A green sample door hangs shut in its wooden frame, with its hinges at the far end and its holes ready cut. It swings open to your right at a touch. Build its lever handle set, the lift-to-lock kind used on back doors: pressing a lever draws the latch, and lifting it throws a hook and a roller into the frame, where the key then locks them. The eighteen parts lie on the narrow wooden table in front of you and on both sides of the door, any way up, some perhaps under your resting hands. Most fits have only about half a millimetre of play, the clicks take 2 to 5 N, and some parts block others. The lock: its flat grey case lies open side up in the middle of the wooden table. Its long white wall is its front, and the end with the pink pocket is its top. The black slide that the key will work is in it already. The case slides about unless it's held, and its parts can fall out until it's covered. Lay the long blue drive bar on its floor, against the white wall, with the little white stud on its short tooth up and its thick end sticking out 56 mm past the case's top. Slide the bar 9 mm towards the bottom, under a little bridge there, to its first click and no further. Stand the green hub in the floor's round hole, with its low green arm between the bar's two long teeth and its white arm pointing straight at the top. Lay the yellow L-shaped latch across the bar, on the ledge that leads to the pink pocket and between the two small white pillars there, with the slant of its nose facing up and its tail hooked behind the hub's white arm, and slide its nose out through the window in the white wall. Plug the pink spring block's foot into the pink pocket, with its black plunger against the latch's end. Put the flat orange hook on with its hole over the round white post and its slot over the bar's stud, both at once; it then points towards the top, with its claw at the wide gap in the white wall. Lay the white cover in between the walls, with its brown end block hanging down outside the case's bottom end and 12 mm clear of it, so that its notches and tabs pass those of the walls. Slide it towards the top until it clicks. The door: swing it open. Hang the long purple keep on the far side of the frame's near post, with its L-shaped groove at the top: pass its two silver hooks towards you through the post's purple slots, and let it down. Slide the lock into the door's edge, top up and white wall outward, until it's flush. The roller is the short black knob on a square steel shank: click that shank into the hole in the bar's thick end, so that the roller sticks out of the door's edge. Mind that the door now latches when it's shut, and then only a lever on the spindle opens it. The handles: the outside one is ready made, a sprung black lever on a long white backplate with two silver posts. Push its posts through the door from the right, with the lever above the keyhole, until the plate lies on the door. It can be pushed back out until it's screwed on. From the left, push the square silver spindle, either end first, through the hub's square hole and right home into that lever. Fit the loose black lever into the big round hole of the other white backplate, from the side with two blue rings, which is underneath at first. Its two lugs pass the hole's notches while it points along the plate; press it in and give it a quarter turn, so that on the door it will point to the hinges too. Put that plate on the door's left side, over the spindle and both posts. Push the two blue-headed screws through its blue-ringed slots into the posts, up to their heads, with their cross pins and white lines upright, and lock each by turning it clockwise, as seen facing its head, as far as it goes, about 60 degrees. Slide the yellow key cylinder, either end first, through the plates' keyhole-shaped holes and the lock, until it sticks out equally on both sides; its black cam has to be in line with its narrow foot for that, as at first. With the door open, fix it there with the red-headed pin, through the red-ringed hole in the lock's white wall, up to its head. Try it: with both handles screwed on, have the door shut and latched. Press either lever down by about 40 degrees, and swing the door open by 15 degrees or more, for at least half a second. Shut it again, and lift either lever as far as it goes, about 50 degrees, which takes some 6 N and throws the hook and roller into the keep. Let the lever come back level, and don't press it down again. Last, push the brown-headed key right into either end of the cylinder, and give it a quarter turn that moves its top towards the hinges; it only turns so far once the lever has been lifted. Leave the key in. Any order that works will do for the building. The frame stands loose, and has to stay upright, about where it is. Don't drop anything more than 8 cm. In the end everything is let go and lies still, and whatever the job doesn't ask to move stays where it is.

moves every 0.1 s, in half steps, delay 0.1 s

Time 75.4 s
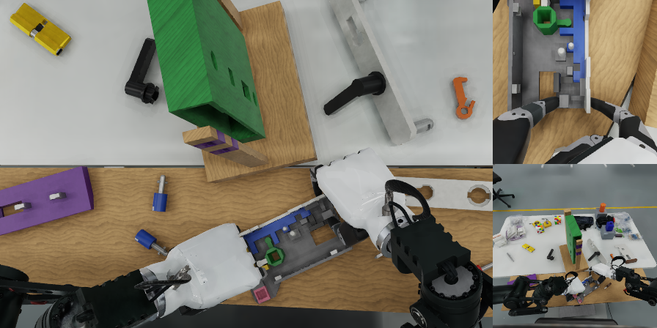C577 R481709255460590484458498591031e552629197 L457697226497596472587516547017e368637225

L534514477500510500490e531528485
L528512479498508498490
L519508488
L508512495
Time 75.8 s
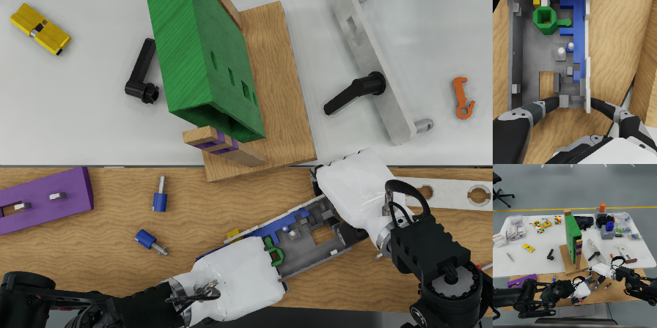C577 R481709255460590484458498591031e552629197 L462700222496596472589516542017e372640224

L502514500
L500516498
L500514498e503514484
L502514498e502514482
